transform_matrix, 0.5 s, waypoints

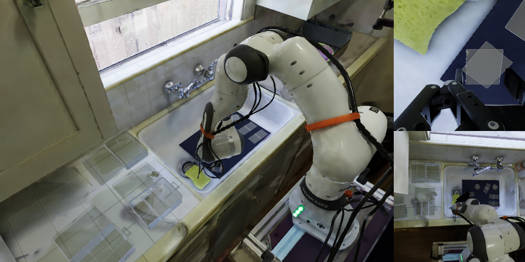R 425 0 -150, 1 -3 -100, 62 -79 2, 56. Camera -49 565 868, 51 -46 -73, -67 -74 0
matrix: 0.788 0.616 0.007 0.425 0.616 -0.788 -0.025 0.000 -0.010 0.024 -1.000 -0.150; gripper: 0.056

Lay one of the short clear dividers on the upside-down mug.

matrix: 0.777 0.629 0.010 0.430 0.629 -0.777 -0.019 0.000 -0.004 0.021 -1.000 -0.164
